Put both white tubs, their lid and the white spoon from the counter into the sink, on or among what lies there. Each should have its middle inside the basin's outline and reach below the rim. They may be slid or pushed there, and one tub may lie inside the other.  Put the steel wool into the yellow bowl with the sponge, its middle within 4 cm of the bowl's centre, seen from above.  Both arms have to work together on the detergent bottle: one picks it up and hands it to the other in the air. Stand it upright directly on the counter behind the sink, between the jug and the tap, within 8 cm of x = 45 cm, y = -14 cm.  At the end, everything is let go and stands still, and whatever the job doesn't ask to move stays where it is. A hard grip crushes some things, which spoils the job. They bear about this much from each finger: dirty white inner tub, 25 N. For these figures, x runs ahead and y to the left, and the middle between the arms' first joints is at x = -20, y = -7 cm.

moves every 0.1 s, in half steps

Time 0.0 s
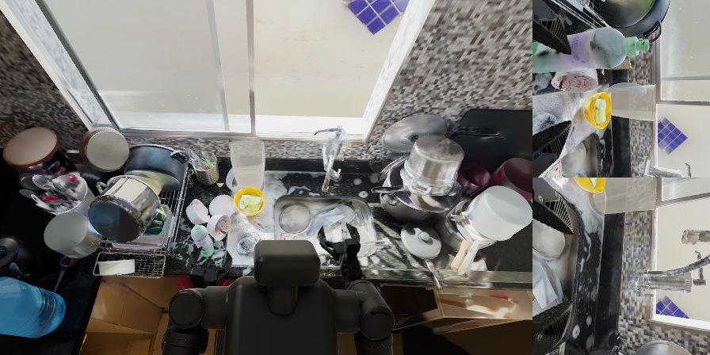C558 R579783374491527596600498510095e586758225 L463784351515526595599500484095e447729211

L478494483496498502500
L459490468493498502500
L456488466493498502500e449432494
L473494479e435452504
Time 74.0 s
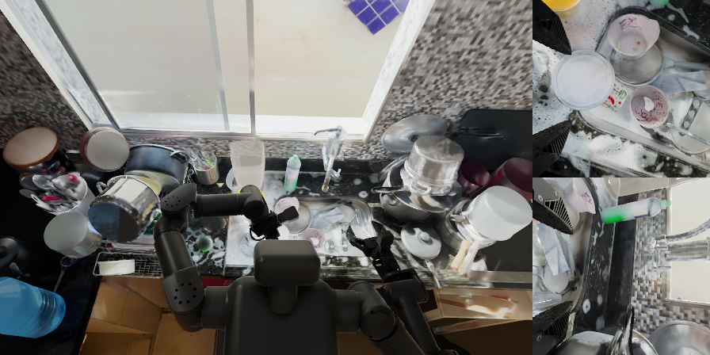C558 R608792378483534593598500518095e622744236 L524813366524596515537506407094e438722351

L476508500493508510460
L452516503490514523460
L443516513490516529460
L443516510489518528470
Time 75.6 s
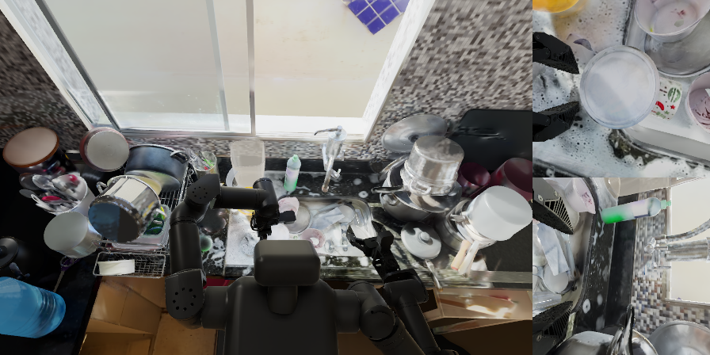C558 R608792378483534593598500518095e622744236 L506826368493600500517501401045e454714355

L500512497
L499508499
L499508499
L500508497
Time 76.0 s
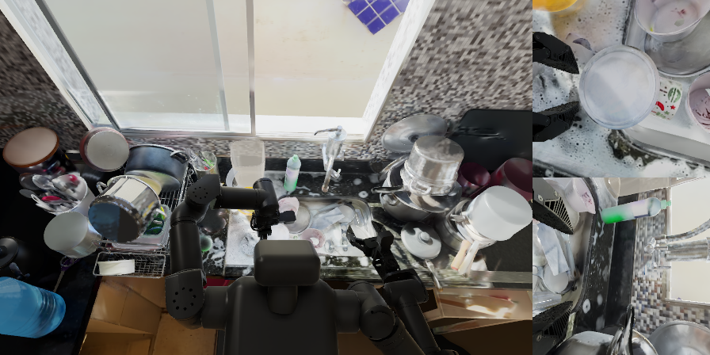C558 R608792378483534593598500518095e622744236 L506826368493600499517500401045e454714355

L498508496
L497508497
L499508499
L500508497
L498508496
L498508496
L500508497
L499508499
L498508496
L498508496
L500502497
L500498497
L516500501
L531500501500500497500
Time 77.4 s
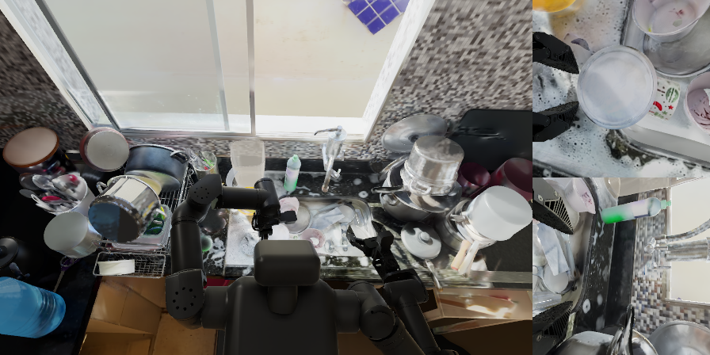C558 R608792378483534593598500518095e622744236 L508826369494600500517501401045e456714356

L540500503
L540502503500498497500
L540500503
L539500505501500496500
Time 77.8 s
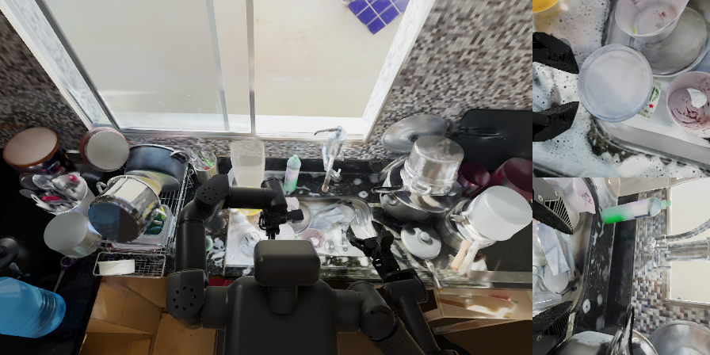C558 R608792378483534593598500518095e622744236 L516826370495600500517501402045e462715356

L540500503
L540502503500498497500
L540502503
L539500505500498497500
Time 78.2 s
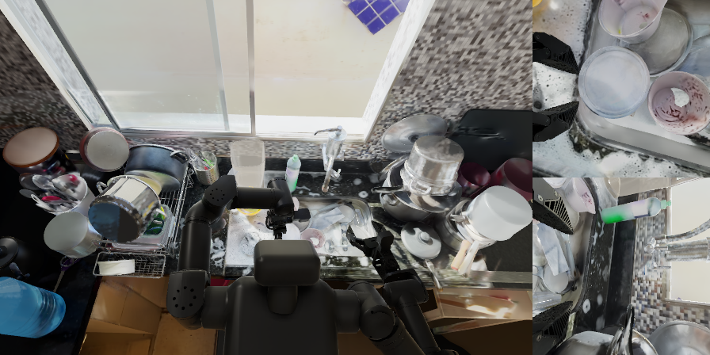C558 R608792378483534593598500518095e622744236 L523826370497600500518501402045e466716355

L523482502502492489500
L506466500505484480500
L486456498507486477500
L483450492510490477500
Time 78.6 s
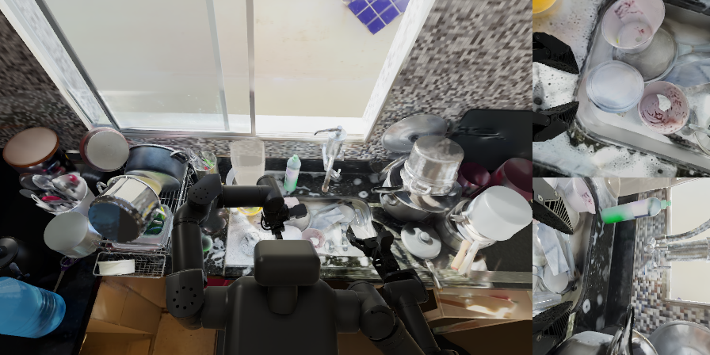C558 R608792378483534593598500518095e622744236 L524819371510599505527502404045e454715355

L478446488511492475500
L474442490514494475500e385504472
L483464492508498485500e432506480
L500490492
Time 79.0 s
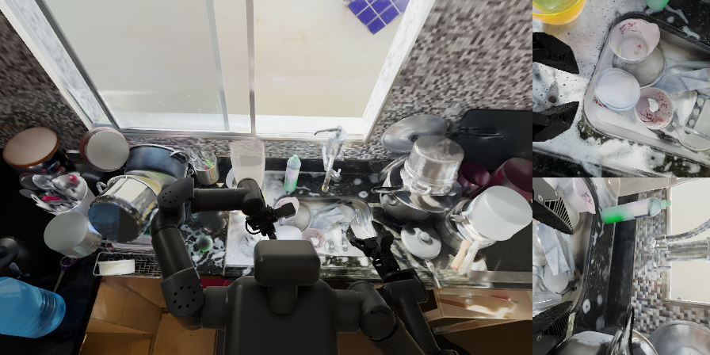C558 R608792378483534593598500518095e622744236 L520810370523597513531505405045e436715351

L504500496
hold
hold
L472502499507504501482
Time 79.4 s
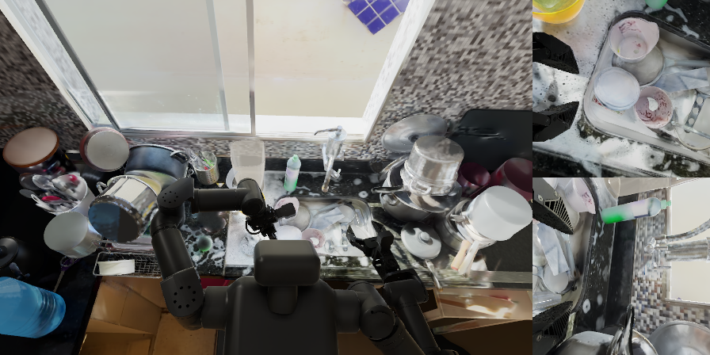C558 R608792378483534593598500518095e622744236 L519810369523596514530506405043e435716351

L442506499516506503482
L429510495514506505486
L430510497514508505494
L428510505516510506500
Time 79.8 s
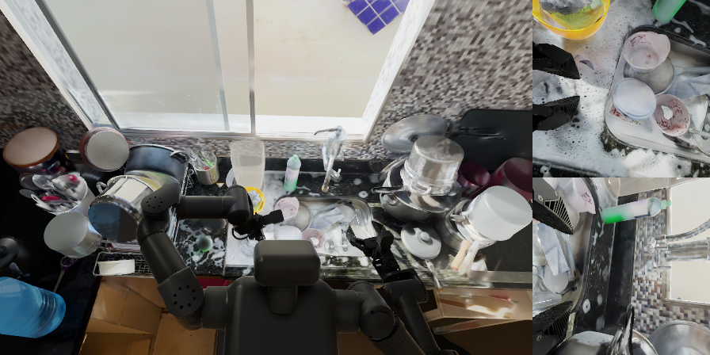C558 R608792378483534593598500518095e622744236 L506811371521595525524519405027e424715346

L432510504514508505500
L436508515516508506500e447508463
L435508525517510505500e450506463
L442508523516508503500
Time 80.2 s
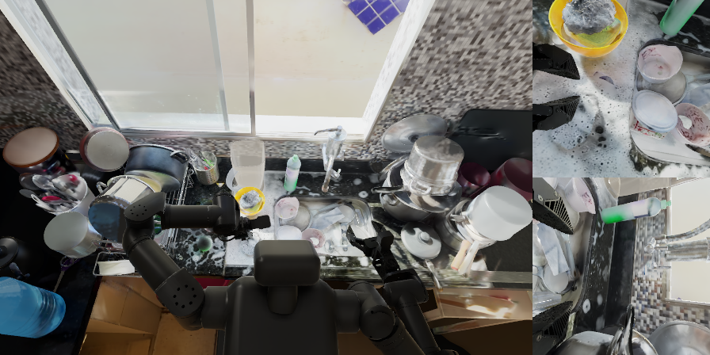C558 R608792378483534593598500518095e622744236 L493813376520591536517533407027e414716339

L442510529514506505500
L444508539514508505500
L448508537514506505500
L454512534512506505500
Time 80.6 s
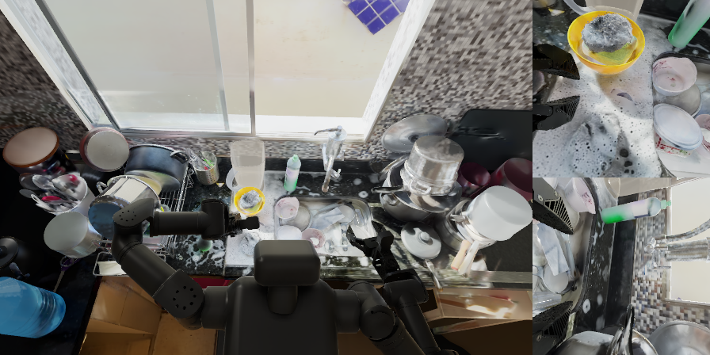C558 R608792378483534593598500518095e622744236 L483814384520587545511543411027e407714333

L461514529510506504500
L461514529510502504500
L471512517
L482516511501500501500
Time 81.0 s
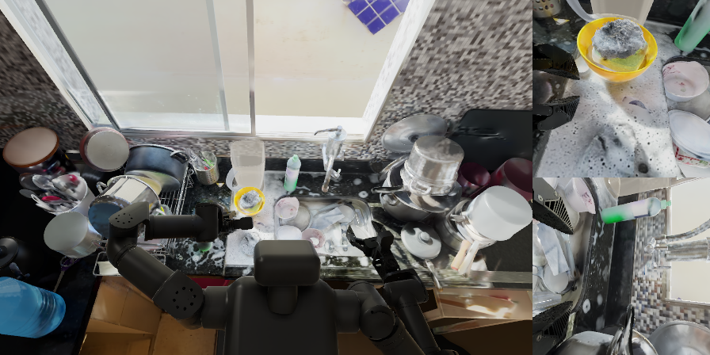C558 R608792378483534593598500518095e622744236 L478816389520585549508549413027e404714330

L489520512e497514495
L489522506
L492520503
L495516506501500501500
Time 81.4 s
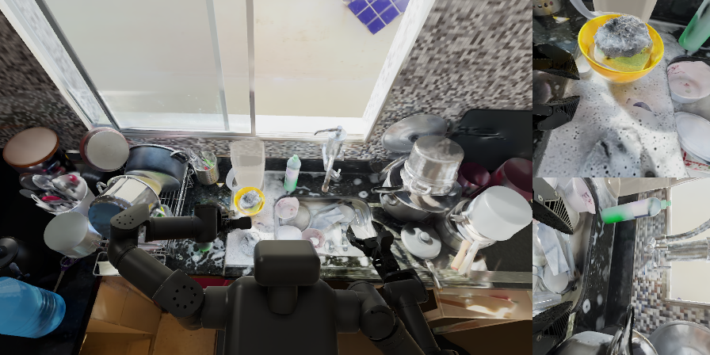C558 R608792378483534593598500518095e622744236 L476819391520584550508549413027e404716330

L495516506
L496518502
L496518499
L497512497
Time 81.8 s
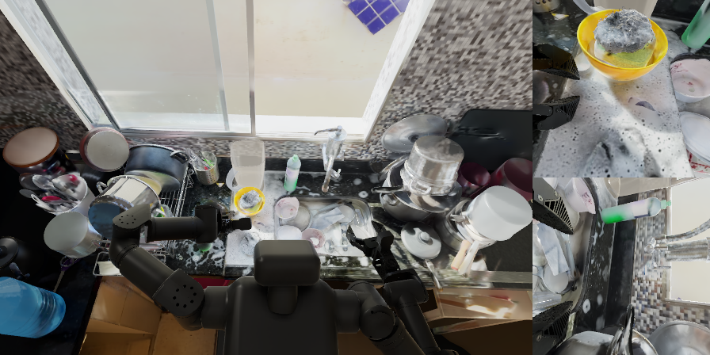C558 R608792378483534593598500518095e622744236 L476822392520584550508550414027e405717330

L499506499
L497504500
L496504499
L496504499
L497504497
L497504497
L497504497
L497504497
L497504497
L497504497
L497504497
L497504497
L497506497
L497508497
L497508497
L497508497
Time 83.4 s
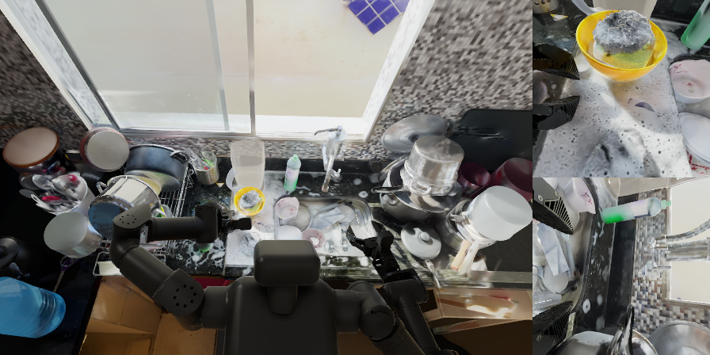C558 R608792378483534593598500518095e622744236 L476822392520584551508550414027e405717330

L496508496
L497508495
L500500500500500500500
L500500500
L499492499
L499492499
L500492500
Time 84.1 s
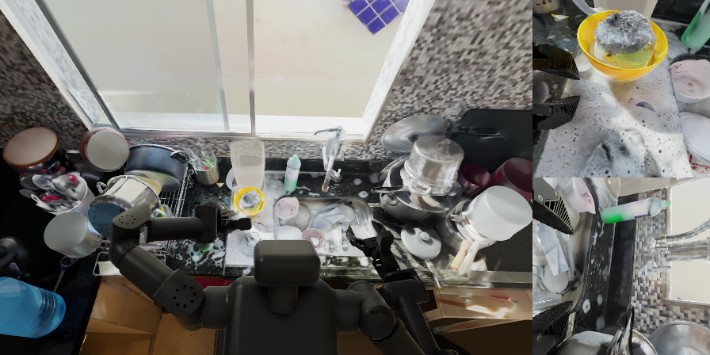C558 R608792378483534593598500518095e622744236 L476822392520584551508550414027e405717330

L501494501
L501496501
L501496501
L503488503
L503482503
L502486515500500500500
